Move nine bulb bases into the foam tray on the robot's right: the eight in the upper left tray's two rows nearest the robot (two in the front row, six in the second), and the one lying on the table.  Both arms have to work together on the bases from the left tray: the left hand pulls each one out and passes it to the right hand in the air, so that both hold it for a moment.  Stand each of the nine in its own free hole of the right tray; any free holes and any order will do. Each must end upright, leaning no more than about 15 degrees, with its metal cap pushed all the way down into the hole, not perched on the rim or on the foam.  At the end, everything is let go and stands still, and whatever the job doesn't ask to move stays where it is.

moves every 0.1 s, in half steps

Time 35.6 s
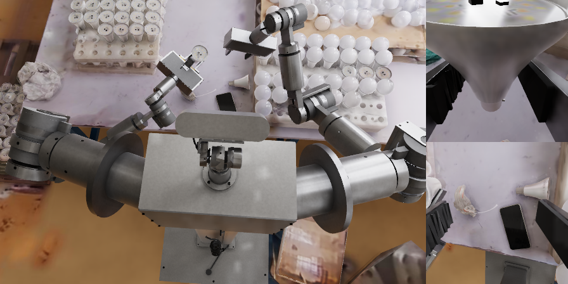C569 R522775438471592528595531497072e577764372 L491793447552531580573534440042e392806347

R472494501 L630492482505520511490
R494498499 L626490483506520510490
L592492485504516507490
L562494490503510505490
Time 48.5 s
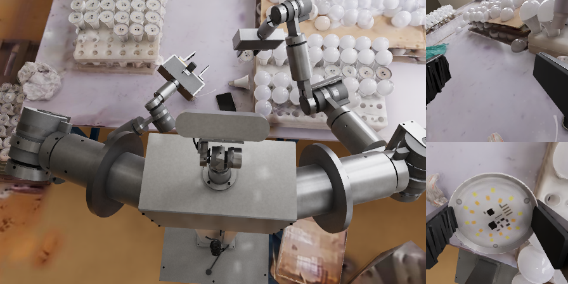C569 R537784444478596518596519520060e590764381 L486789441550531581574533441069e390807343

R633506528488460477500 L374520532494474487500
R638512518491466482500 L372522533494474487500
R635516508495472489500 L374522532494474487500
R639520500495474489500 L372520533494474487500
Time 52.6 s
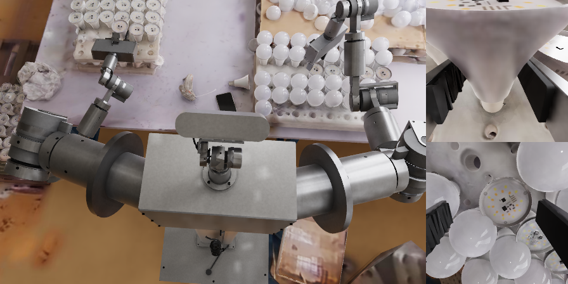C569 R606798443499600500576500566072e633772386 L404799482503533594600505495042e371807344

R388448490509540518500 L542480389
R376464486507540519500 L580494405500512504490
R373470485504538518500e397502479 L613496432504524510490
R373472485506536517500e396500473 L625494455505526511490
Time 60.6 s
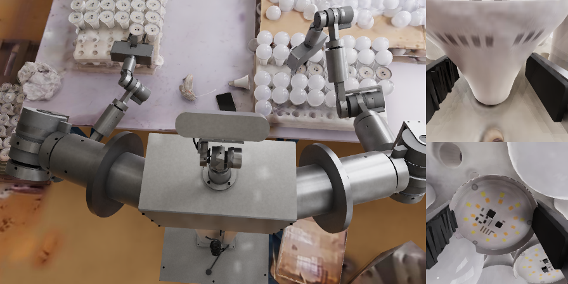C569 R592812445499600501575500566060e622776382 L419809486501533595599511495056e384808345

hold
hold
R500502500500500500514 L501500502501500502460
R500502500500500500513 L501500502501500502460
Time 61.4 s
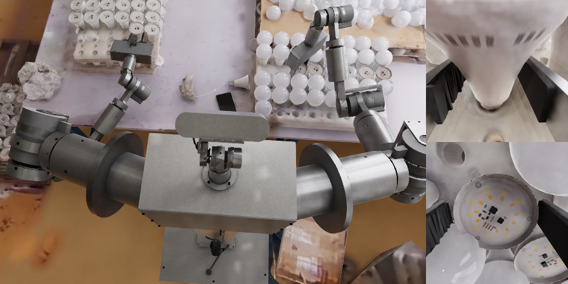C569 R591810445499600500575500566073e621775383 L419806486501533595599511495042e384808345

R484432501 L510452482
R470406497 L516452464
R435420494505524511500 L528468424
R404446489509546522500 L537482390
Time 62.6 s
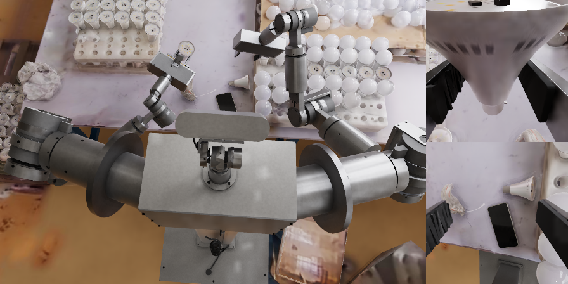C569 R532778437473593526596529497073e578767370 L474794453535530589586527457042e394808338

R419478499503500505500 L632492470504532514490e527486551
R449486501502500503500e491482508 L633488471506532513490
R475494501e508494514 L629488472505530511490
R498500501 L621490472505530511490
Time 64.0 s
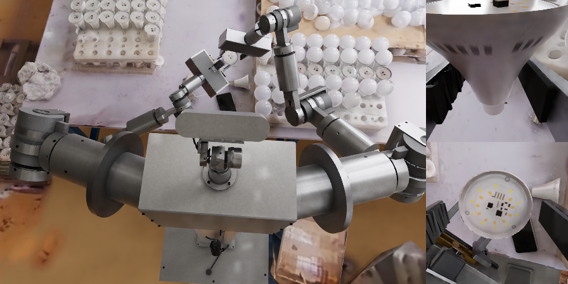C569 R518779439470591528595532498078e575764370 L517791443560533573560541432043e407801355

R489534509
R495520503e510504505
R500506500e510500508
hold
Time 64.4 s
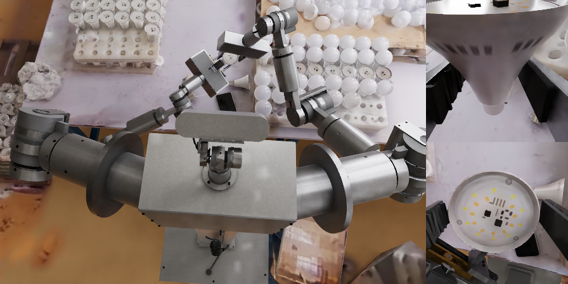C569 R517782440470591527595532498078e576766370 L517791443560533573560541432043e407801355

hold
hold
R500500500497500499495
R500500500497500499495
R500500500500500500492
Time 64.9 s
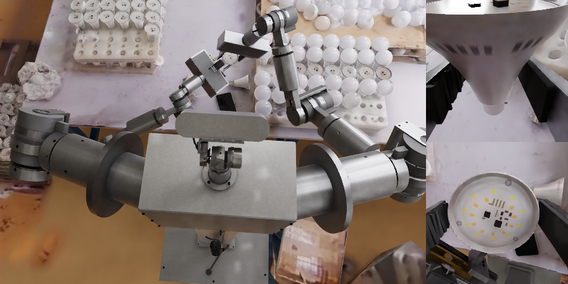C569 R517782440470592526595532498073e576765370 L517791443560533573560541432043e407801355

R500500500500500500492
R500500500500500500492
R500502500500500500492
R499502498500500500492e510504505
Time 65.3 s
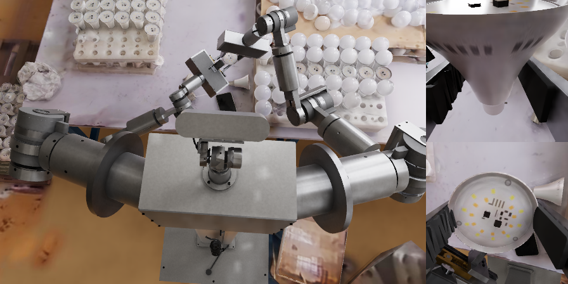C569 R517783440470592527595532498061e576765370 L517791444560533573560541432043e407801355

R499500498500500500492e510502508
R500500500500500500492
R500500500500500500495
R500500500500500500506
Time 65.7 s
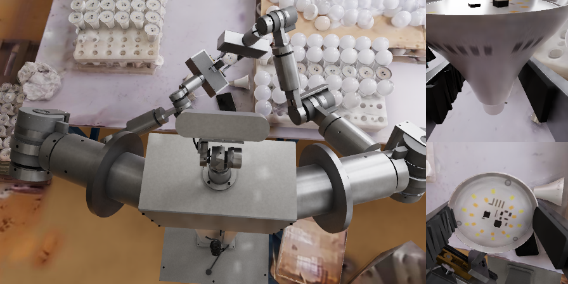C569 R517783440470592527595532498061e577765371 L517791444560533573560541432043e407801355

L499500498500500500528
L499500498500500500528
L489494486499500498520
L476488473
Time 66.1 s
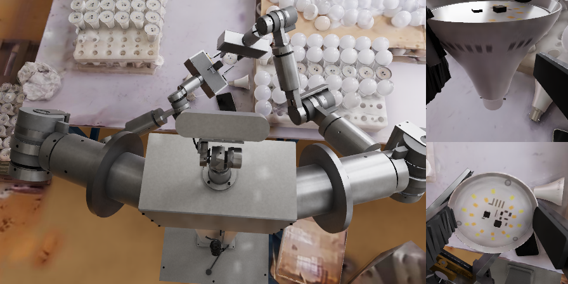C569 R517783440470592527595532498061e578765372 L515790441560533573561540432070e405802353

R520504502500492496500 L441490473499492498500
R540508503497482492500 L408490477497486495500
R576514512495468484500 L391506507494476487500
R605518517493456478500 L383522535493466481500
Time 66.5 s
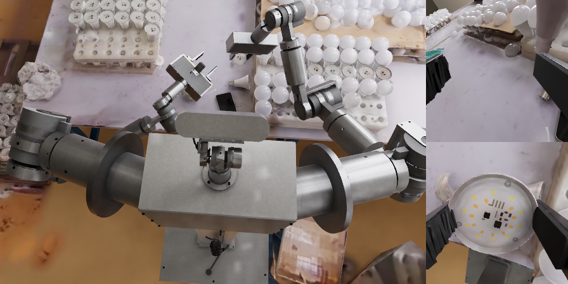C569 R526785440473594520596525512061e583765376 L498789440553531579570536438070e398806345

R622520518492452476500 L378526543491462482500
R628522519494450475500 L383526542491464482500
R627524522493448474500 L382526545493466481500
R625526519490446473500 L380526546494466483500
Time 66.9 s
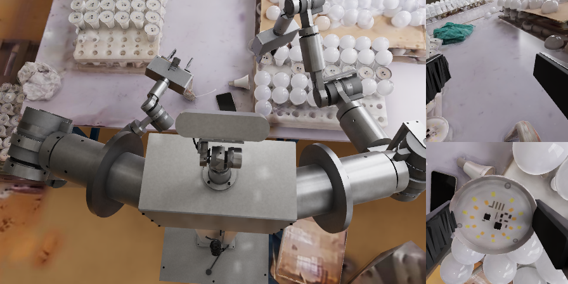C569 R556791444489599504584507554061e600763387 L468794451532529590590519462070e392809334

R610538514493462478500 L382524545492466484500
R596550511497478483500 L382524545491466482500
R564546505498490489500 L387524542494466483500
R535538499e509526485 L395522539493468485500
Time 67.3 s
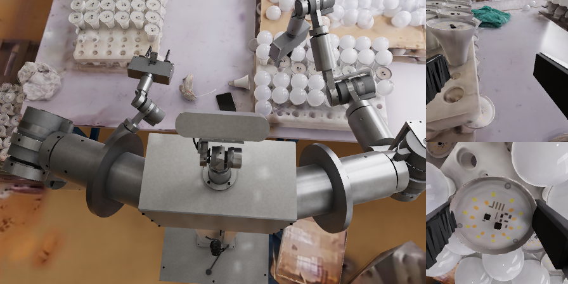C569 R572799446499600500575501566061e611765389 L446799459514531594598507483070e391810330

R515522498e494516487 L425516528495478489500
R501506497 L452508518497486492500
L476506508498494497500
L495500503
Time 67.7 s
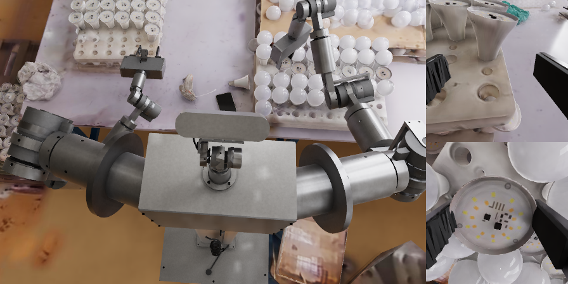C569 R574801446499600500575500566061e610767387 L434801464505533594600500495070e392810330

hold
hold
hold
R499516503 L499506517501500506486
R499532506502500499500 L498512534500500512486
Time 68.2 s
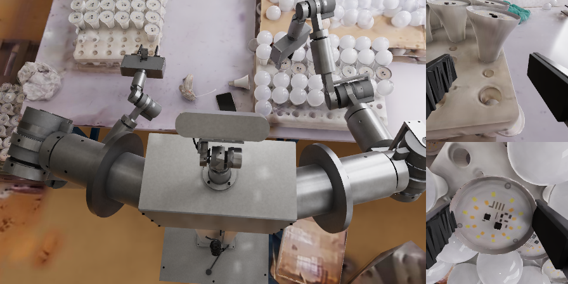C569 R574803446499600501575500566061e610768387 L434802465504533594600503495059e391810331

R498536501 L495520557501500521500
R501534497 L496524573503500527500
R502528499 L498518569502500518500
R502524499 L500518561501500509500
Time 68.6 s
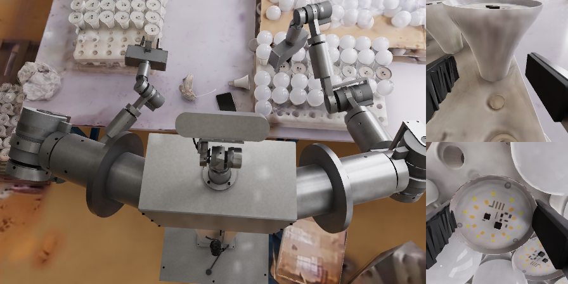C569 R574810446500600501575499566061e610771384 L434807480499532595598518495056e392808344

R500516500e489508490 L500516549
R500510500e488506491 L499512540
R499504498 L499504522
L500500504
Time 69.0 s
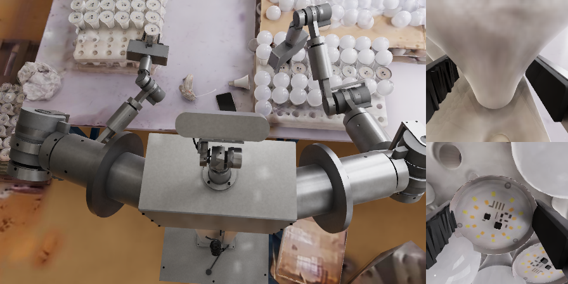C569 R574812446500600501575499566061e609772383 L434809487499532595598519495056e393806349

hold
hold
R499502498500500500514 L500500500500500500460
R500502500500500500512 L500498500500500500460
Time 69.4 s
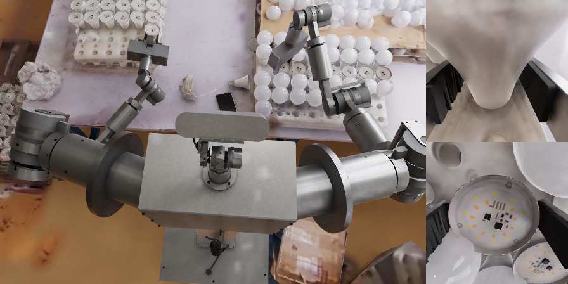C569 R574812446500600501575499566072e609772383 L434809487499532595598519495043e393806349

R500500500 L498498501500500500460
L498500501500500500460
R498476501 L503482501499500503460
R496456500 L506464501
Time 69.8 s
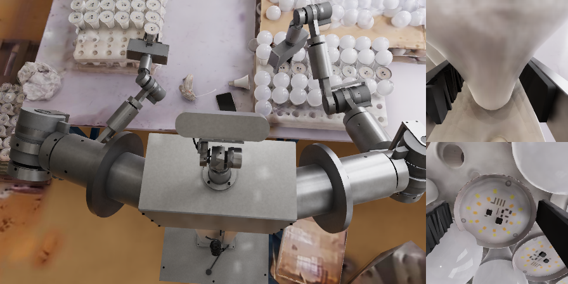C569 R574809446500600501575500566073e608771384 L434807487499532595598519495043e394806350

R479426497501504502500 L521454496
R462400493501506502500 L534450491
R440420490507530515500e446476496 L567460472
R424448484511556526500e438510468 L595472452
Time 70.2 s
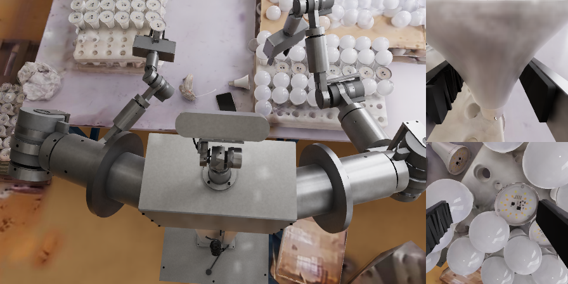C569 R564792444493600505586504551073e599765385 L445798483498532595598520495043e401804351

R409458472508558528500 L611480443501512502490
R399456471509558530500 L619484438503526505490
R396458473511560529500 L615490438504534510490
R394458474510560527500 L615494435503540512490
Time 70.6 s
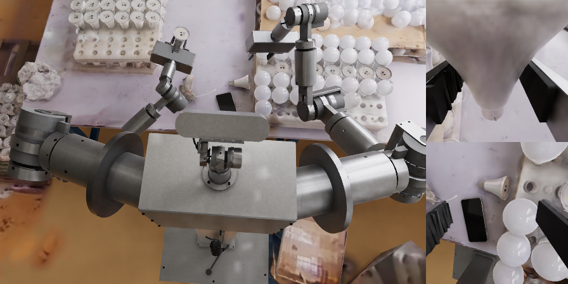C569 R543782439477595521597522507073e584767374 L470794469517531594594525475043e407804346

R388460483508536521500 L615494435503540512490
R380464492507512515500 L615492435503540512490
R409474498505504508500 L615492435503540512490e493496519
R442484501e490482506 L612492437505540511490e494492528
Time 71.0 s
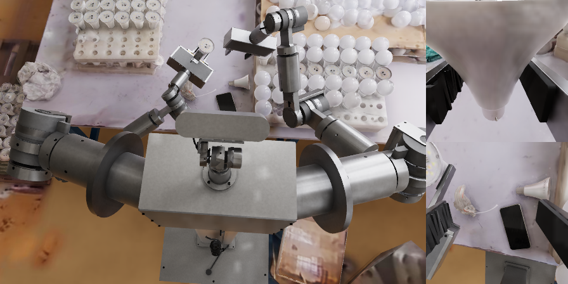C569 R521775438471592528595531497073e573764368 L496793455542531585579534449043e406804348

R472492501e507492515 L608490440505540511490
L602492444504536510490
L573494459503524508490
L547496473501516506490
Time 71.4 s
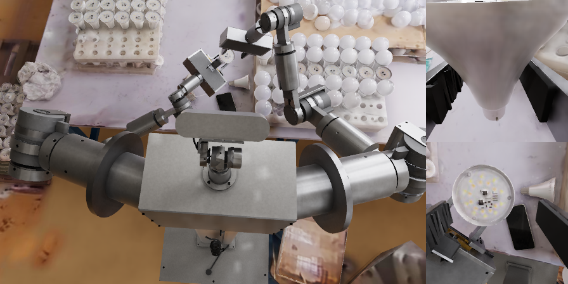C569 R520775438471592528595531498073e573762370 L514792445557533575564540434043e407802353

L523496488501508502490
Re508504505 L504498500
Re508504505
hold
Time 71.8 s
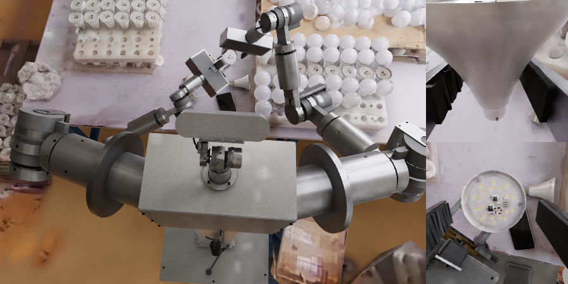C569 R520775438471592528595531497073e574763371 L517791444560533573561541432043e408802354

hold
hold
R493516504497498502506
R488532507493496504506
R488536507492496503500
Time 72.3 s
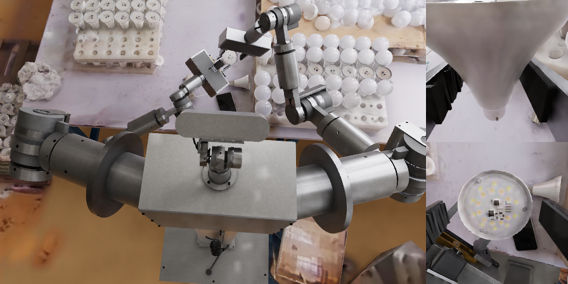C569 R518779439469592524595533498078e575763371 L517791444560533573561541432043e408802354

R488534507492496503500
R493518504
R500504500e509502506
Re509502506
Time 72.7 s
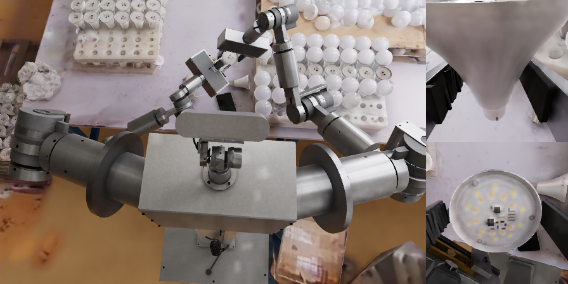C569 R516782440467592521594534499078e576763371 L517791444560533573561541432043e408802354

hold
hold
hold
R500500500500500500495
R500502500500500500495
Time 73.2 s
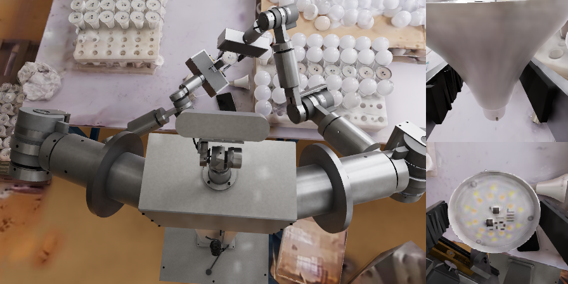C569 R517783440468592522594533499074e576763372 L517791444560533573561541432043e408802354

R500502500500500500492
R500500500500500500492
R500500500500500500492
R500502500500500500492
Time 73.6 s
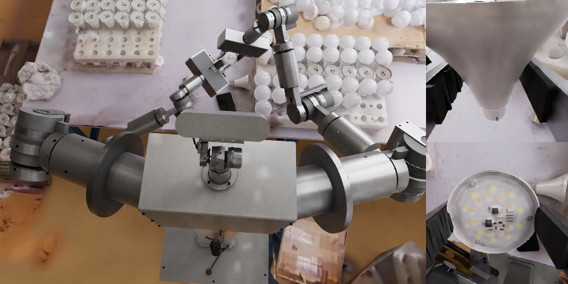C569 R517783440468592522594533499062e576763372 L517791444560533573561541432043e408802354

R500502500500500500492
R500500500500500500492e509502506
R500500500500500500492e509500506
R500500500500500500495
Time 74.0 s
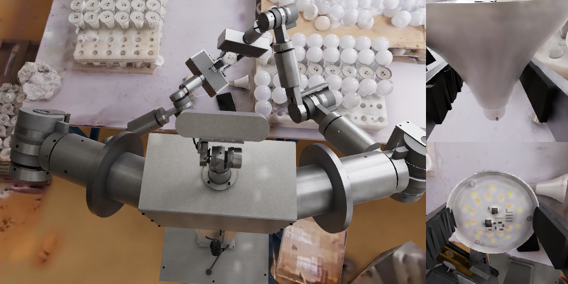C569 R517783440468592522594533498060e577764372 L517791444560533573561541432043e408802354

R500500500500500500506
hold
L499500498500500500527
L499500498500500500527
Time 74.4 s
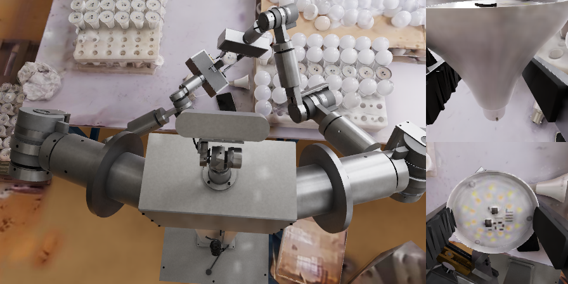C569 R517783440468592522594534498061e577764373 L517791444560533573561541432060e408802354

L489494486500500500519
L477488474
R514504503500492496500 L480514468489508509500
R525508506499484491500 L485542465479516515500
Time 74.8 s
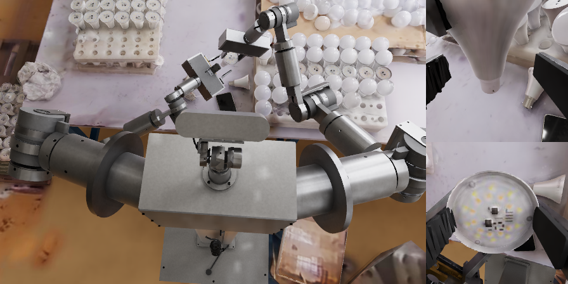C569 R519784440469593520595531503061e579763374 L513793437561540568556539427069e406801355

R550512512498468485500 L508574490466524526500
R572518517496456479500 L532606513456530535500
R583520524496450474500 L535600523459530533500
R585522523496448474500 L532592525462526530500
